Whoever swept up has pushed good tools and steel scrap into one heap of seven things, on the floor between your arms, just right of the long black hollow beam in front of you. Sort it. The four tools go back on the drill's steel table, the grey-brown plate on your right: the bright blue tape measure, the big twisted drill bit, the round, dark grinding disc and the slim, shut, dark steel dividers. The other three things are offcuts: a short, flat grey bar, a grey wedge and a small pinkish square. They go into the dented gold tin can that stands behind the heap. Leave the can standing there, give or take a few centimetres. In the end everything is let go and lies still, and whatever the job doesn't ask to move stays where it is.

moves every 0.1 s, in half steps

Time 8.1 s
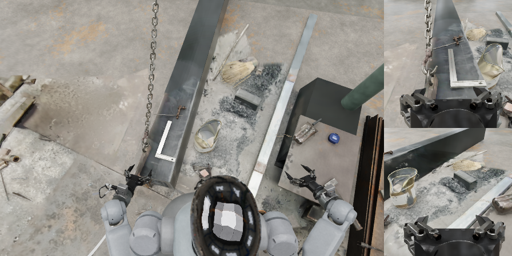C565 R628788324472557577594499535097e595763196 L429786328523558578596501472097e440753184

R491500506500498502500e506496499
R464502524503490504500e522486496
R427508541504482509500e542472494
R391518548505476515500e558460492
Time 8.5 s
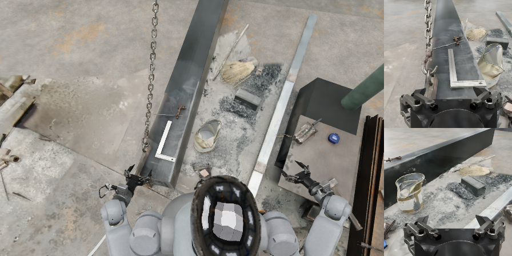C565 R618788330463553576591502542097e600759195 L429786328523558578596501472097e440753184

R366532543500474522500e570450494
R350546526495476527500e577442499
R348560506488482531500e578436505
R358572482480488533500e575434509
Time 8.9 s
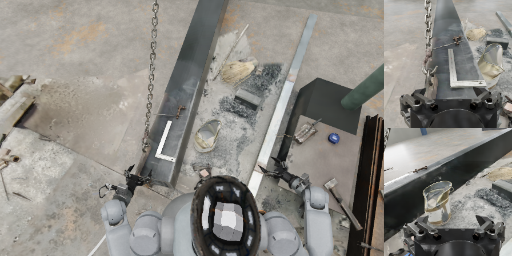C565 R590796336444545570582522552097e614748195 L429786328523558578596501472097e440753184

R376578464476492531500e570438514
R403576452475496526500e558446517
R431566453475500517500e544458516
R458544466484500509500e527474511
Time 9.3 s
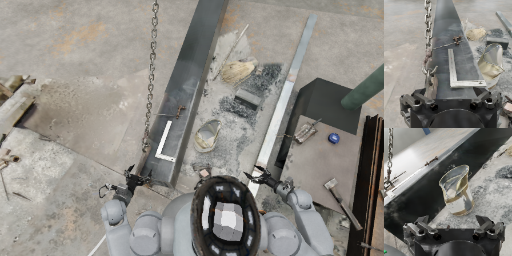C565 R573809328436545562577543547097e625738197 L429786328523558578596501472097e440753184

R480518484493498504500e511490506
R495506495
hold
hold
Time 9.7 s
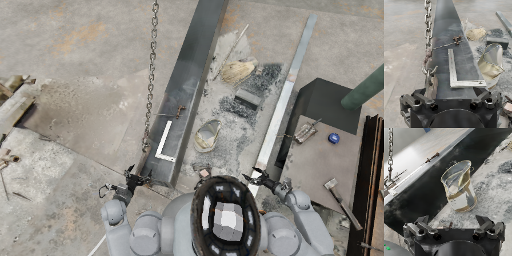C565 R571810327435546561576545547097e626738199 L429786328523558578596501472097e440753184

hold
R479516508492500491493
R458534517483502485493
R441532520480500484488
R439534520478500482492
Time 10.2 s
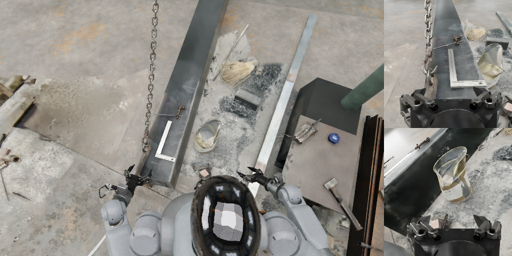C565 R565818330443561555582541539087e627742205 L429786328523558578596501472097e440753184

R439534520478500482488e525530573
R435532521480500484492e521534582
R437540513478496480488
R436538515478498482492
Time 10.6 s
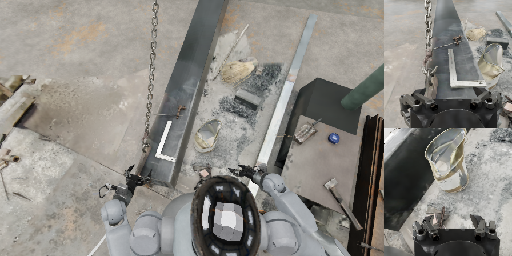C565 R554825336453576546588536531074e631749224 L429786328523558578596501472097e440753184

R441542510478498480488e546492656
R444550505477498478491e523498656
R448552504477496476488
R444550505475498478492
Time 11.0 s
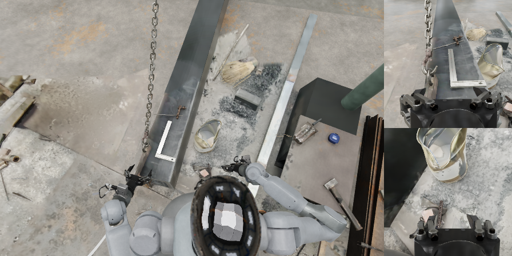C565 R545834339467589533593526525060e634751254 L429786328523558578596501472097e440753184

R439548510476500480488e454528636
R440548514478500480491
R440548516478500480488
R436544517480500480492e414528609
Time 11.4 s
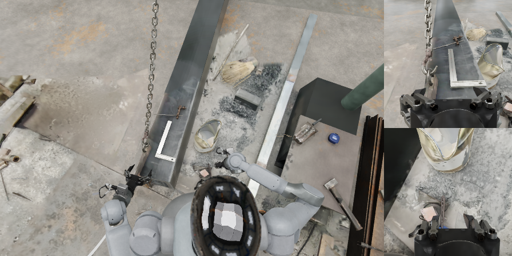C565 R535843343482597517597515519046e622757278 L429786328523558578596501472097e440753184

R460526514489500488495
R463524509490500490491
R471528510487502486492e446496568
R458522515488500490495e446486578
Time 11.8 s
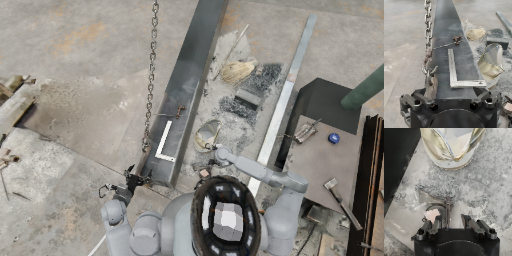C565 R527848345490599509598509517037e611758291 L429786328523558578596501472097e440753184

R481518508492500491500
R487518505494502493493
R485514505494502493493e470482545
R481510506494500493495e472472553
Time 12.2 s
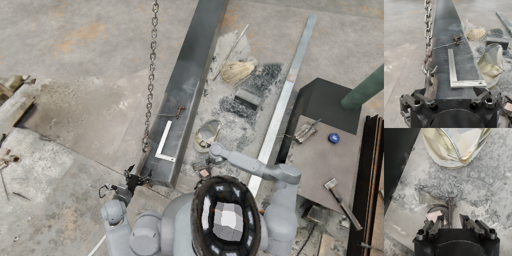C565 R524850346495600504599505516031e605756300 L429786328523558578596501472097e440753184

R489510506496498493500
R490512502495500495500
R491508504e480476535
R491506506497500496500e484466542
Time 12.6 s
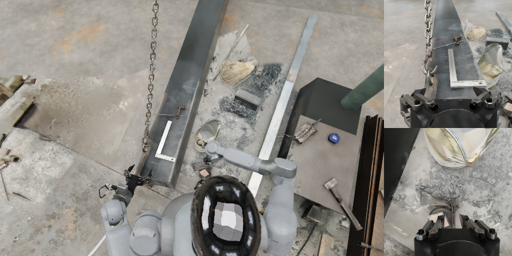C565 R522852347497600501599503516030e601752306 L429786328523558578596501472097e440753184

R497508505496498493500
R492510500497500495500
R492506502e488484521
R496502501e495482517
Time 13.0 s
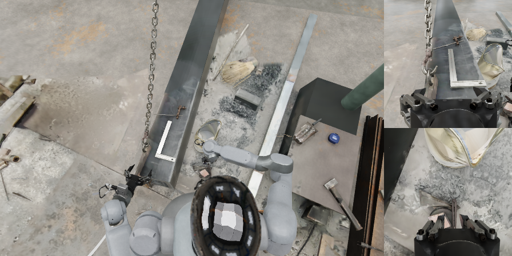C565 R521853348500600500599500515030e598749311 L429786328523558578596501472097e440753184

hold
hold
hold
hold
R504528501
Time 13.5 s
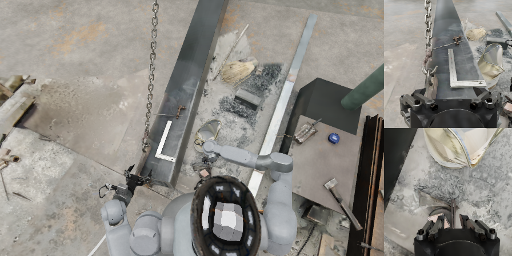C565 R521854348500600500599500516030e597748312 L429786328523558578596501472097e440753184

R513556502
R517568494
R511558496e484496511
R504544499e481488518
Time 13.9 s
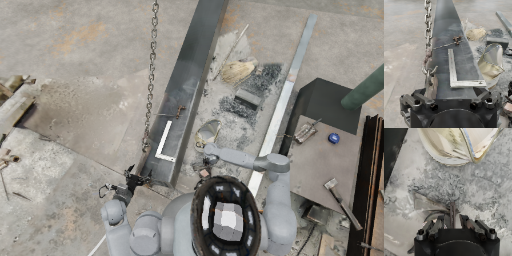C565 R522865348499600499599501515030e595750311 L429786328523558578596501472097e440753184

R507536503
R504530499
R502526498
R502520500e487488515
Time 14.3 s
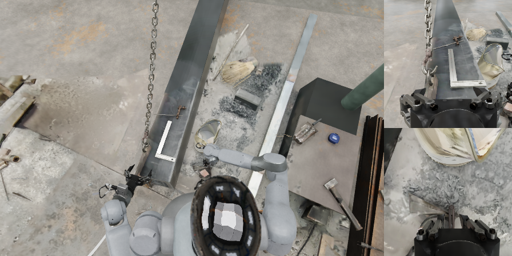C565 R523871348500600499599500515030e593750312 L429786328523558578596501472097e440753184

R502518498e487482519
R505512503
R502512498
R500512500
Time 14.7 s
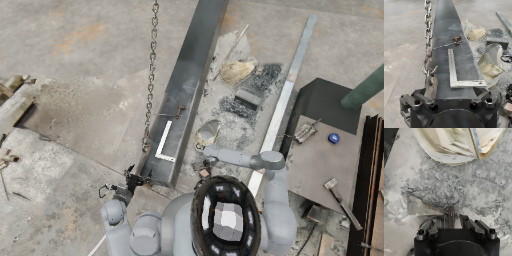C565 R523873348500600500599500515030e591748315 L429786328523558578596501472097e440753184

R500510498
R500508498e491486514
R500508498e489484516
R504504501
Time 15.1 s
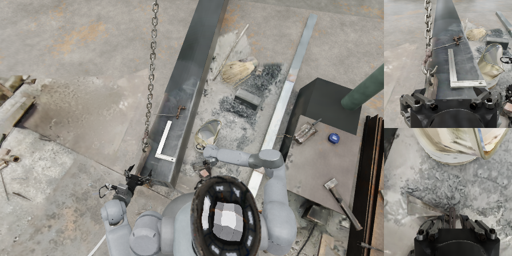C565 R523875348500600500599500515030e589747316 L429786328523558578596501472097e440753184

R502504500
hold
hold
hold
hold
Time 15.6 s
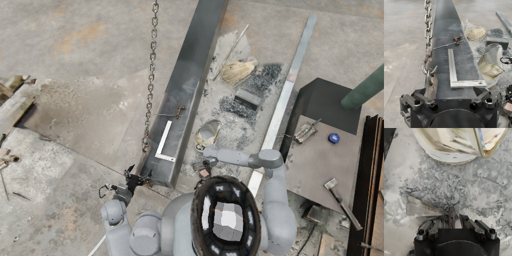C565 R523875348500600500599500515030e589747316 L429786328523558578596501472097e440753184

R500500498500498500470
R500500500500498500470
R500498500500500500482
R500498500500500500488
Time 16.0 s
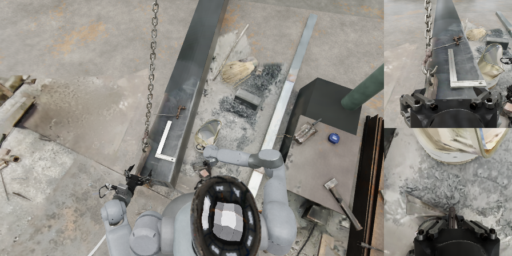C565 R523875348500600500599500516013e590746317 L429786328523558578596501472097e440753184

R500498500500500500488
R500500500500500500488
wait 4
R500462500500498500490
R500424500
R513398504500488502490
R533396500500480502490
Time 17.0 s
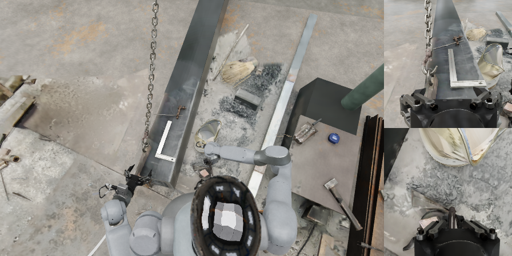C565 R525860348500600499598500522013e597738318 L429786328523558578596501472097e440753184

R563406498500480500490
R578418492500480500490
R590424492500480500490e580408490
R590424490500482500490e575400485
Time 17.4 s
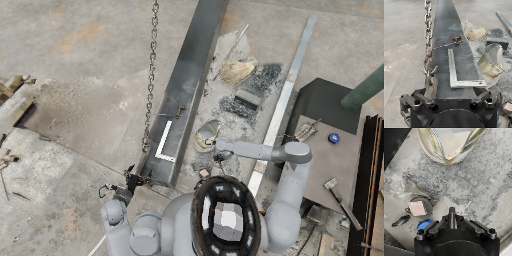C565 R540842348500600500593500536013e612721317 L429786328523558578596501472097e440753184

R596424491500480498490
R593428485498480500490
R594434489500482498490
R593444485499482496490e504354491
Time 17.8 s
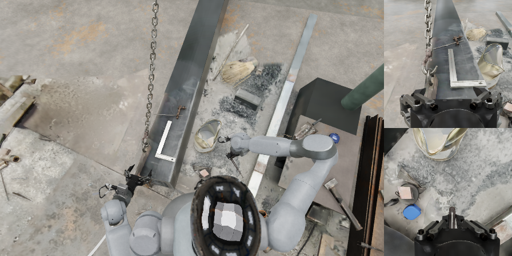C565 R556827348498600501587501549013e620695315 L429786328523558578596501472097e440753184

R582458481497484496490e498382488
R579468486499488494490
R571474486497488496490
R567474489498488498490e501434475
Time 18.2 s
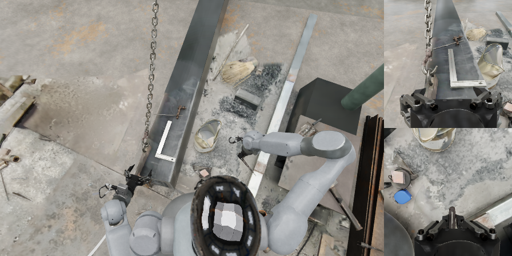C565 R570819346500600500582500558013e621677310 L429786328523558578596501472097e440753184

R574476491500488498490
R573480489500488498490
R573484487498490500490e512460469
R571486490498490500490e505460474
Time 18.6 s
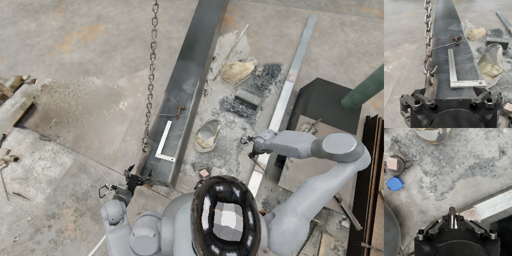C565 R584815345499600500576500566013e623668304 L429786328523558578596501472097e440753184

R578490490500490498490
R576494493500490498490
R574498493498490498490e497472486
R575498497500490500490e487468495
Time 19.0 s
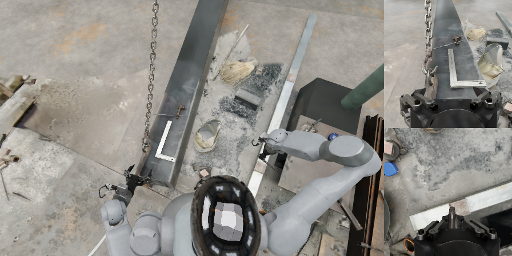C565 R598814344499600500569501572013e625663300 L429786328523558578596501472097e440753184

R581498496499490496490
R582502492499490496490
R576502495500490500490
R576500495500492500490e502490491
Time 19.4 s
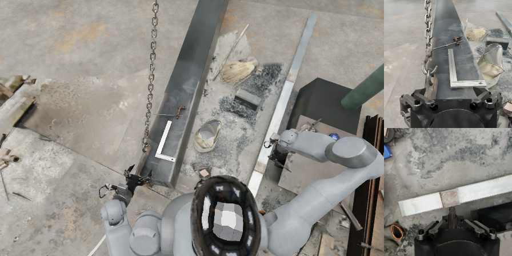C565 R612814343499600500563500578013e626660297 L429786328523558578596501472097e440753184

R577500497500490498490e504494491
R578500494500488498490
R577500497500490500490
R578500494500492498490
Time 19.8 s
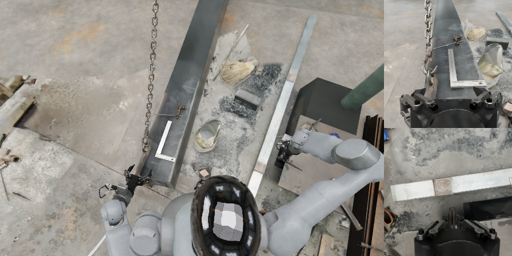C565 R627814342500600500555500583013e628661294 L429786328523558578596501472097e440753184

R579500496500492498490e541522461
R576500495500490500490e549530451
R571502500502492502490
R569504500502490500490
